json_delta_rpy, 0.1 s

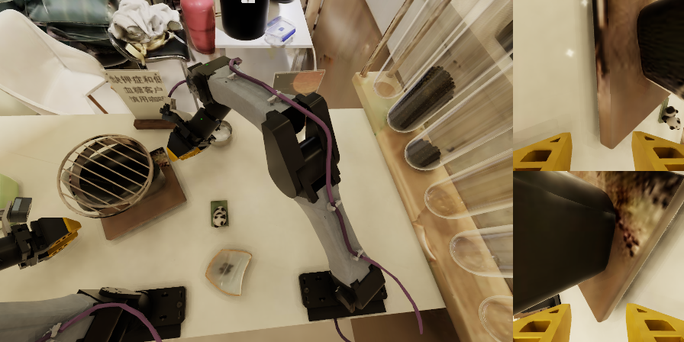R 330 144 86, -46 68 -57, 51 -32 -80, 31. L 171 376 53, 46 -61 -64, 26 -60 76, 35. Camera 62 -1 563, 41 -9 -91, -9 -99 6

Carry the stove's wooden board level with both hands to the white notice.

{"right": {"rotation": {"roll": 0.1, "pitch": 0.1, "yaw": 0.0}, "grip": 0.33}}
